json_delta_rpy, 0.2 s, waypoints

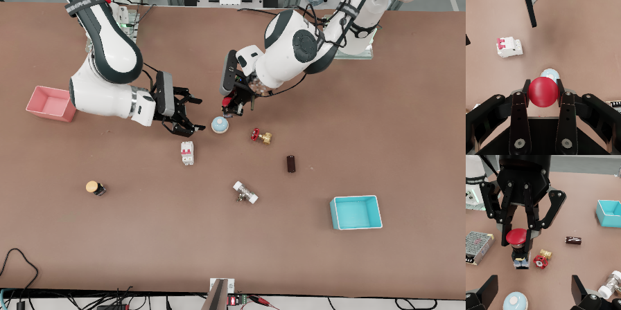R 477 -68 245, -13 82 -56, 99 16 0, 88. L 430 6 231, -6 -49 -87, -99 12 0, 39. Camera 868 28 1041, -31 0 -95, -2 100 1

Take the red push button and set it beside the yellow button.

{"right": {"position": {"x": 1.1, "y": 0.3, "z": -0.8}, "rotation": {"roll": -0.1, "pitch": -0.1, "yaw": -0.4}}, "left": {"position": {"x": 45.0, "y": -63.1, "z": 54.7}, "rotation": {"roll": 1.6, "pitch": -0.3, "yaw": 2.4}, "grip": 0.00}}
